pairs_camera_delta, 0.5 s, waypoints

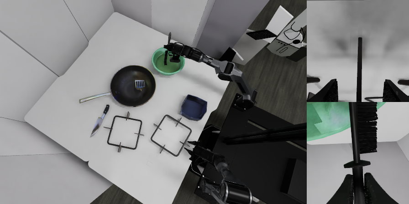R 110 -391 1064, -38 -45 81, -91 3 -41, 11. L 227 289 999, -57 -14 81, -54 81 -24, 41. Camera 1095, 0 -30 -95

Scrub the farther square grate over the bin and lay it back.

R: position x=+0 y=+0 z=+0 rotation rx=+0.1 ry=+0.1 rz=+0.0 grip=-11 | L: position x=-24 y=-2 z=-81 rotation rx=+9.5 ry=-3.7 rz=-30.1 grip=+1
